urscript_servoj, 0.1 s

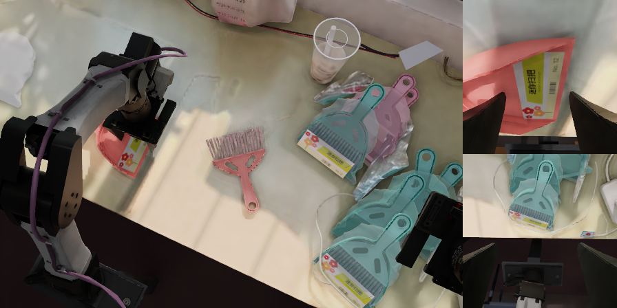R joints -11 85 110 -88 -6 -9, 272 -268 300, 46 3 -89, 1 -100 -3, 87. L joints 8 111 73 -53 0 5, 301 278 14, -1 0 -100, 6 -100 0, 69. Camera 116 -26 952, 25 11 -96, 42 -91 0
servoj([-0.1850, 1.4907, 1.9258, -1.5382, -0.1127, -0.1563]) # right
rq_move(0) # right
servoj([0.1411, 1.9320, 1.2697, -0.9240, -0.0010, 0.0870]) # left
rq_move(54) # left

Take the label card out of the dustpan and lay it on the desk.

servoj([0.1452, 1.9567, 1.2649, -0.9179, 0.0014, 0.0989]) # left
rq_move(155) # left
